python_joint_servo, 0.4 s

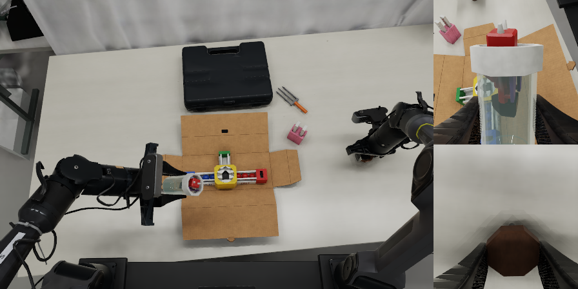R joints -23 113 -63 0 45 -29, 319 -413 28, 0 0 -100, 17 -98 0, 41. L joints -13 70 -36 -61 58 118, 185 90 211, 11 -77 -63, -98 3 -20, 40. Camera -2 1 868, 39 1 -92, -1 -100 -2
right.servo_j([-0.406, 1.976, -1.092, -0.005, 0.784, -0.513])
right.gripper.move(0.041)
left.servo_j([-0.221, 1.220, -0.628, -1.063, 1.010, 2.060])
left.gripper.move(0.040)

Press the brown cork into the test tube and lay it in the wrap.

right.servo_j([-0.309, 1.717, -0.989, 0.066, 0.879, -0.591])
right.gripper.move(0.000)
left.gripper.move(0.000)
